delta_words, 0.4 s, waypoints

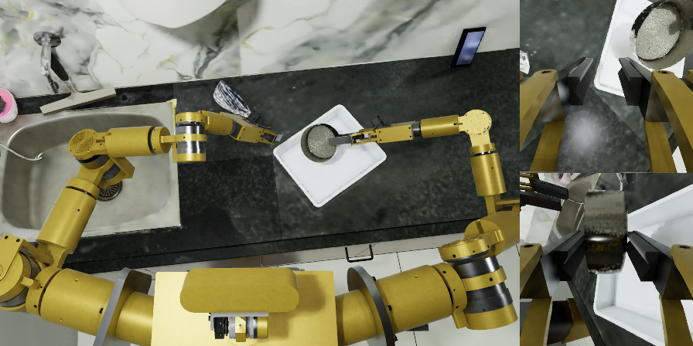R 222 1165 486, -86 51 8, 48 74 48, 43. L 30 1140 497, 50 82 27, 75 -25 -61, 29. Camera 1328, 0 95 31, 100 1 0

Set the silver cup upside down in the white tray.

R left 1 down 4 near 1 tipaway 36 ccw 19 tipright 6 close 43 L left 20 up 3 away 3 tipaway 0 open 1
